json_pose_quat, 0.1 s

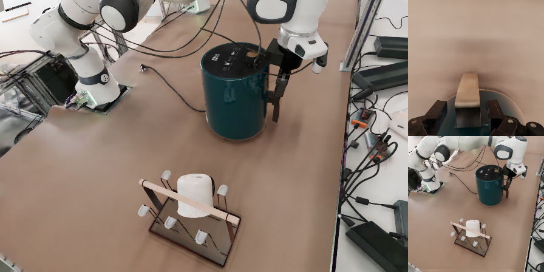R 765 63 136, -11 -1 -99, 4 -100 0, 54. Camera 831 -556 646, -34 56 -75, 91 39 -12
{"arm": {"position": [0.765, 0.063, 0.136], "rotation": [0.003, 0.998, 0.021, -0.054], "gripper": 0.054}}

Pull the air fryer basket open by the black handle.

{"arm": {"position": [0.765, 0.062, 0.131], "rotation": [0.001, 0.998, 0.021, -0.057], "gripper": 0.049}}
